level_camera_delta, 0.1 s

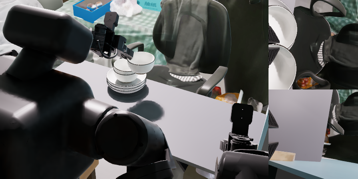R 294 701 703, 21 60 77, 97 -3 -24, 25. L -24 694 1216, 35 71 61, 92 -13 -38, 7. Camera 883, 0 58 81, 100 0 0

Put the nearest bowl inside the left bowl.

R500500500500500500501 L495495506500500500493
